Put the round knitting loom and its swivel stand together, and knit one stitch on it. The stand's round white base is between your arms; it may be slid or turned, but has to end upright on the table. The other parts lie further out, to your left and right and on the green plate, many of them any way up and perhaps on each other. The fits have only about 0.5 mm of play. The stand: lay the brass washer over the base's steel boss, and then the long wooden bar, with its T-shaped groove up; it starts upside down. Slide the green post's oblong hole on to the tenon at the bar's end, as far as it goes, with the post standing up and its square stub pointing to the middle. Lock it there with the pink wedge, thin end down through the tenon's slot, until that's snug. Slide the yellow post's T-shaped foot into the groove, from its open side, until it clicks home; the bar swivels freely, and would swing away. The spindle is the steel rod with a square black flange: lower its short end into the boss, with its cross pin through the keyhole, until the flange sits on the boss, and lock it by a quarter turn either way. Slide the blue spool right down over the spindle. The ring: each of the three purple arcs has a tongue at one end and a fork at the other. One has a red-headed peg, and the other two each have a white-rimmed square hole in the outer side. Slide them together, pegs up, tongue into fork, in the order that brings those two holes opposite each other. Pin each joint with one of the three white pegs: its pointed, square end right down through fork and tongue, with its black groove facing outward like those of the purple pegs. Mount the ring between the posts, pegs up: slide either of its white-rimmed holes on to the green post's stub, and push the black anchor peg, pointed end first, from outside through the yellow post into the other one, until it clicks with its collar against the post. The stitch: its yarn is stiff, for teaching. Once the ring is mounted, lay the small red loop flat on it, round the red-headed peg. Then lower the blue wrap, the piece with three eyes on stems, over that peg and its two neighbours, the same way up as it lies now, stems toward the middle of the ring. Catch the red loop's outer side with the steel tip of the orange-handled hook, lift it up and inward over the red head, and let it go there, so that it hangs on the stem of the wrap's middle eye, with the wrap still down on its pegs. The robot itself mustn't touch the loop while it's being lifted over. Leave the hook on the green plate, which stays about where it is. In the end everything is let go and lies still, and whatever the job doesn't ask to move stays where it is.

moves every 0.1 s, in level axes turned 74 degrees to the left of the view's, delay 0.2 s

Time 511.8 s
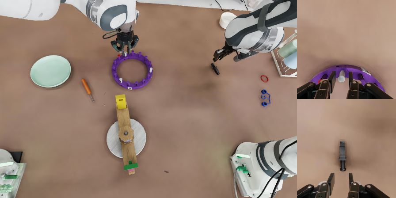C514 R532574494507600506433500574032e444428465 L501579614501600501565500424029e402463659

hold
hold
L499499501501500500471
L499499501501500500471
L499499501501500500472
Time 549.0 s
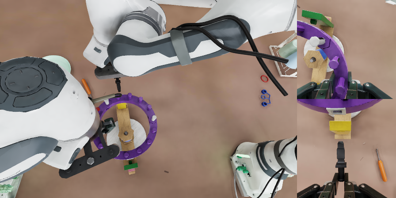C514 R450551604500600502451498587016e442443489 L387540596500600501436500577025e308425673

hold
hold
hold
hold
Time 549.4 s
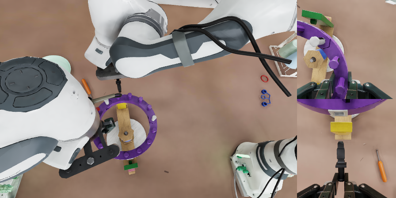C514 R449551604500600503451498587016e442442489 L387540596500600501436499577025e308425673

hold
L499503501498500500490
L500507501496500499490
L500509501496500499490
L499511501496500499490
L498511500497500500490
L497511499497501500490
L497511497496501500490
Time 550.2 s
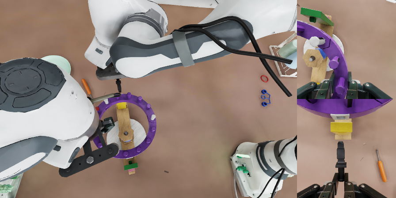C514 R449551604500600503451498587016e442442489 L387541597501600501436500576025e308425673

L498512497496501499490
L497513497497501499490
L497513497497501500490
L497513497497501500490
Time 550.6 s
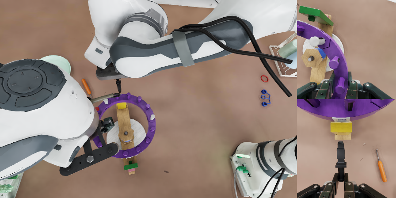C514 R449551604500600503451497587016e442442489 L387542597501600500435500576025e309425673

L498512498497500499490
L499512498497500499490
L499512499
L499512499
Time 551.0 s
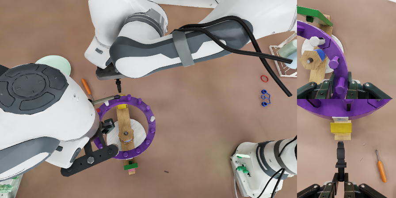C514 R449551604500600503451497587016e442442489 L387544597500600500436500577025e310425672

L499512499
L500512499
L500512499
L500512499
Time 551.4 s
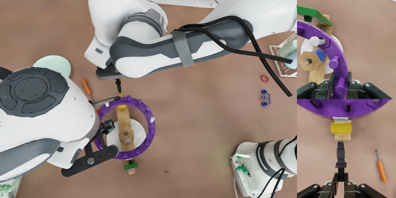C514 R449551604500600503451497587016e442442489 L387546597500600500436500577025e311424672

L500512499
L500512499
L500512499
L500512499
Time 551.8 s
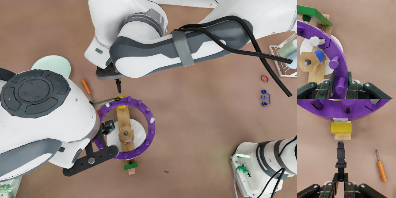C514 R449551604500600503451497587016e442442489 L387547597500600500436500577025e312424672

L499512499
L499511499
L500511500
L500511500
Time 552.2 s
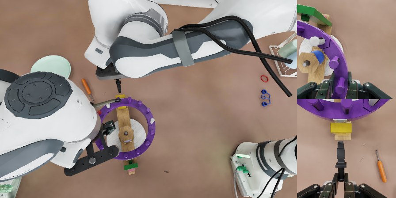C514 R449551604500600503451497587016e442442489 L387549597500600499436501577025e313424671

L500511500
L500510500
L500510500
L500509501
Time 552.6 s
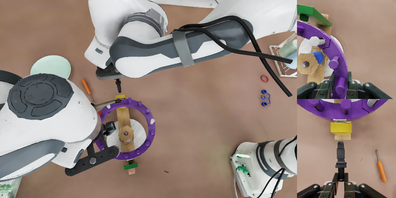C514 R449551604500600503451497587016e442442489 L386550596500600499437501577025e314424671

L500508501
L500508501
L500507501
L500506501
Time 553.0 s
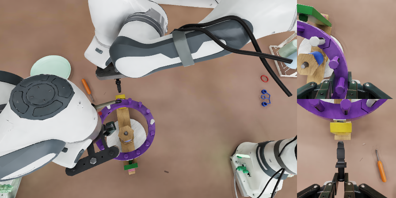C514 R449551604500600503451497587016e442442489 L387551596500600499437501577025e315424671

L499504500
L499502499
L499500498
L499499498
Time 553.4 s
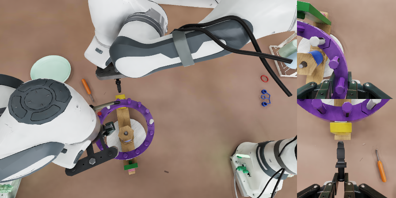C514 R449551604500600503451497587016e442442489 L387552597502600499437502577025e315424671

hold
hold
hold
hold
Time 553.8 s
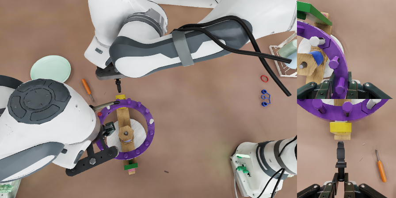C514 R449551604500600503451497587016e442442489 L387552597501600498436502577025e315424671

L500500499
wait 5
L500500499
L499500499
L498500499
L497500498
L497500498
L497499498
L497499498
L497499498
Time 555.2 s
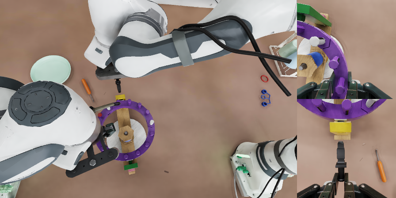C514 R449551604500600503451497587016e442442489 L386553596501600498436502577025e315424670

L496499497
L496499497
L495499497
L495498497
L496498497
L496498498
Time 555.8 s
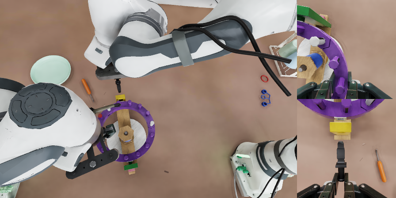C514 R449551604500600503451497587016e442442489 L385553596501600498436502577025e315424670

L496498498
L496499498
L496499498
L497499499
L497499499
L498499500
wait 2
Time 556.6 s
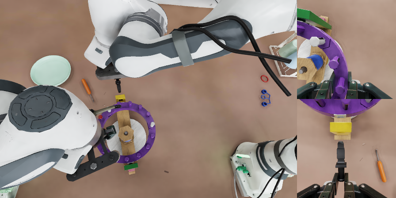C514 R449551604500600503451497587016e442442489 L384553595501600498436503577025e314424670

L502499502
L502499502
L502499502
L502499502
L502499502
L501499502
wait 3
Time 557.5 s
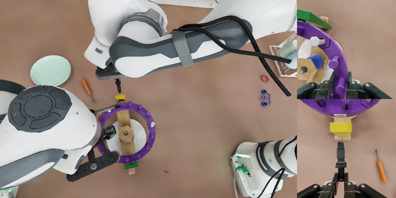C514 R449551604500600503451497587016e442442489 L384553595501600497436503577025e314424671

R498499499500501499490 L498499500
R496499498 L495499498500500499490
R495498497 L494499498
R494497496501502498490 L494499498501500498490
R495496494501503498490 L495499498501499497490
R495495493501504498490 L495499498502500496490
R497495493501503498490 L496499499502500496490
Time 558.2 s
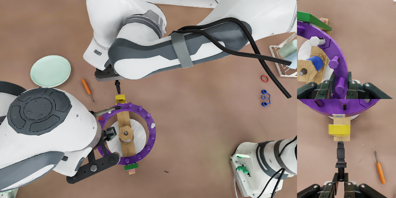C514 R447551604500600503450497587016e441442489 L383553594501600497436503576025e314424671

R498496492501503498490 L496500499502500496490
R499497492501503498490 L497500500501501497490
R500498491501503498490 L497500500501501497490
R500499491501503498490 L498501500
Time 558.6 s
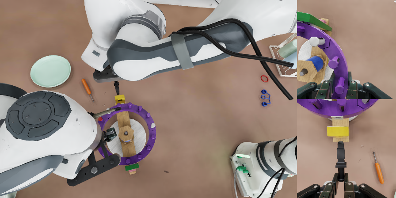C514 R446550605500600503451497587016e441442489 L383552594502600497435503576025e313424671

R500499491501503498490 L498501500
R500498493 L498501501
R501498496 L498501501
R502499498 L499501501
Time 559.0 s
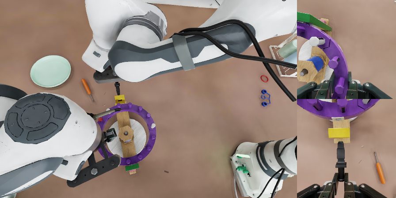C514 R446550603500600503453498588016e440441488 L382552594503600498435504576025e312424671

R502500500 L499502501
R502502501 L499502500
R502502502 L499502500
R502501502 L499502500
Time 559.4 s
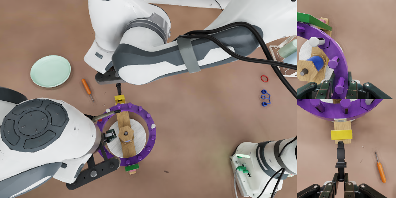C514 R446549602502600504454497589016e439439487 L382552594505600498435504576025e310425671

R501501502 L499502500
R501501502 L499502500
R500501503 L499502500
R500501503 L499502500
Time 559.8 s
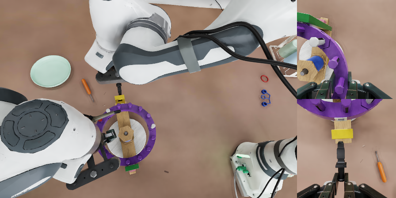C514 R446550602502600504454497589016e439439487 L382552594505600498436505576025e310425671

R499501503
R499501502
R499501502
R498502504499499500490
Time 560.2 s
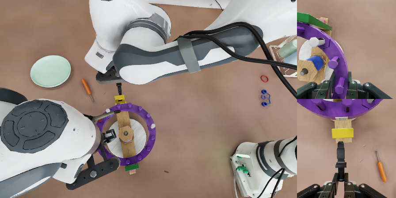C514 R447550602502600504453497588016e439439487 L382552594505600498435505576025e310425671

R497502505499498499490
R497502505
R497502505499498499490
R497501504
R497500503
R496500503
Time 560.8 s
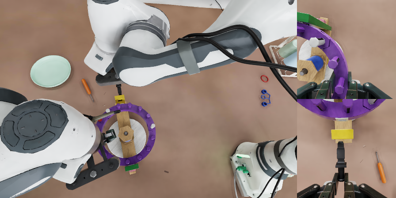C514 R446550602503600504452498587016e439440487 L382552594505600498435505576025e310425671

R495500502
R495500501
R495500501
R495500500
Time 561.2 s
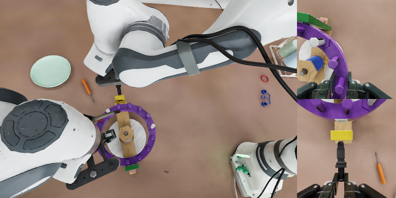C514 R445550602503600504451498587016e439440487 L382552594505600498435505576025e310425671

R495500499
R495500498
R494501497
R494501497
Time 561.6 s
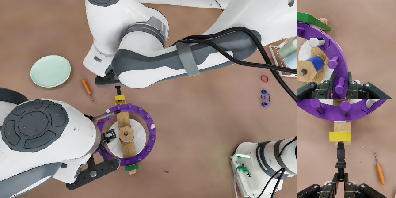C514 R444550602503600504451498587016e439440487 L382553594505600498435505576025e311425671

R494501496
R494501495
R494501494
R494501494
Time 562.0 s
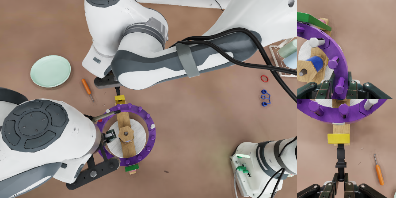C514 R443550603503600504451498587016e439440487 L382553594505600498435504576025e311425671

R494500494
R494500494
R493500493
R492500492
R491500492
R491500492
R490500491
R490500491
R490500492
R490500492
R490500492
R490500492
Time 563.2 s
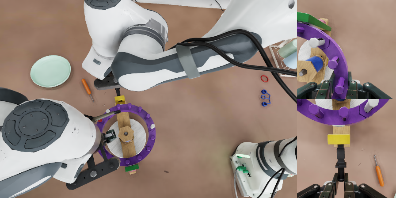C514 R443550602503600504451498587016e439440487 L382553594505600498435504576025e311425671

R493500494
R497499496
R499501498
R501500500
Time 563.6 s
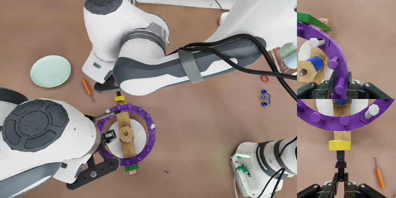C514 R440550601504600503451499587016e437438486 L382553594505600498435504576025e311425671

R503500501
R503500501
R503500501
R502500501
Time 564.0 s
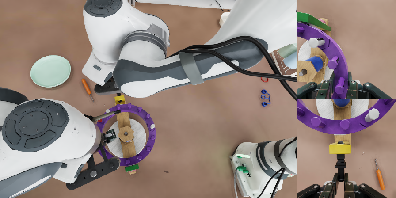C514 R440550600504600503451499587016e437438486 L382553594505600498435504576025e311425671

hold
hold
hold
L499499499
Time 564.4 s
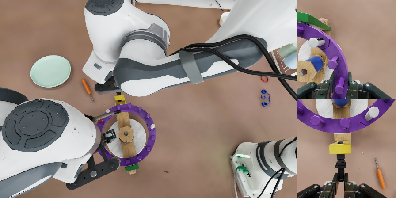C514 R440551600504600503452499588016e437438486 L382553594505600498435504576025e311425671

L499499499500500498490
L498500498
L497500498500500496490
L497500498500500496490
L497500498500500496490
L497500498500500496490
L497500498500500496490
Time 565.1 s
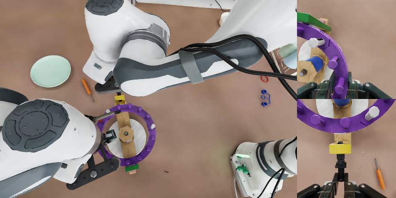C514 R440551600504600503451499587016e437438486 L382553594505600498436504576025e311425671

L497500499500500497490
L498500499
L498500499
L498500499
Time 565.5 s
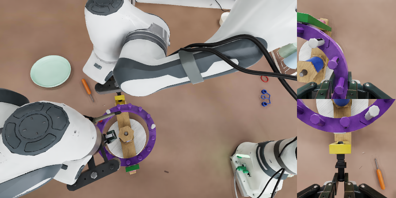C514 R440551600504600503451499587016e437438486 L382553594505600498436505576025e311425671

L498500499
L498500499
L498500499
L498500499
L498500499
R498497500501501497490 L498500499
R497494499502502493490 L498500499
R496494498502501494490 L498500499
R496495496501501495490 L498500499
R496497494502501495490
R496498493502501495490
R496499493502501494490
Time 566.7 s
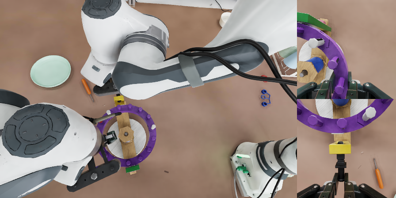C514 R439550601506600504450499587016e436438486 L382553593506600498436505577025e311425671

R495500492502502494490
R495500492502502495490
R496500492502503496490
R498500493501503497490 L500499502
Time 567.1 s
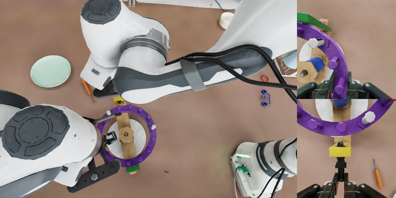C514 R438549600507600504450500587016e435437485 L381553593506600498436505576025e311425671

R498500493501503498490 L500499502
R497500493 L500499502
R496500492500502499490 L500499502
R495500492 L500499502
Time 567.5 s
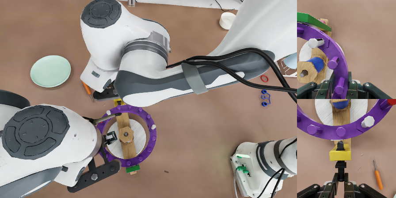C514 R436549599508600505451500587016e434436485 L381553593506600498436505576025e311425671

R494500491500500499490 L500499502
R492500490 L500499502
R491500490501500498490 L500499502
R491500490501500497490 L500499502
R490500489501501497490 L500499502
R489501489501501497490 L500499502
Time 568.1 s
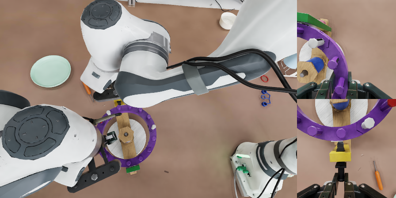C514 R436549599508600505451500587016e434436485 L381553593506600498436505576025e311425671

R489502488501502497490 L501499502
R490503488500503498490 L501499502
R490503489499503499490 L502499502
R490504489 L502499502
